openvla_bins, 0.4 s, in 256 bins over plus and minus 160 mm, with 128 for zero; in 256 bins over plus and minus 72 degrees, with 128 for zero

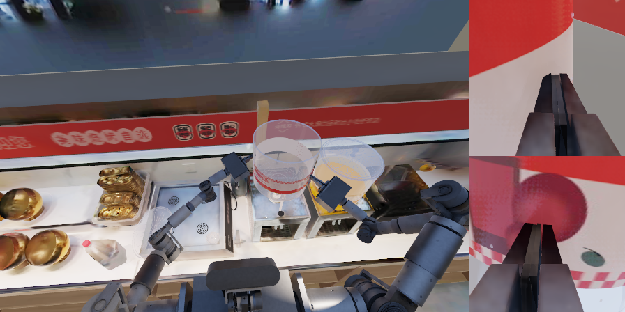R 368 101 989, -69 -62 37, -72 58 -38, 0. L 99 -3 1105, 85 -51 15, -49 -64 59, 0. Camera 1380, -3 -68 -73

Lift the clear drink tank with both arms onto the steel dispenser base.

131 129 128 129 129 129 0 131 129 129 128 128 128 0
